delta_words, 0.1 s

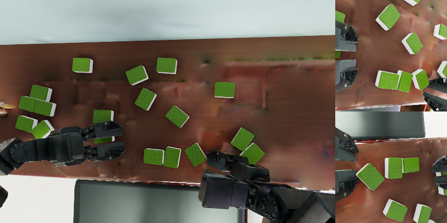R -27 695 -101, -55 82 11, 18 -1 98, 16. L -249 694 -35, 56 82 9, 15 0 -99, 16. Camera 715, -18 98 4, 98 18 0

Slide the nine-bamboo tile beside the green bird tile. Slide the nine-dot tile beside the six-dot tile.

R left 36 up 1 near 5 tipaway 0 close 1 L left 24 down 1 near 17 tipaway 0 close 1
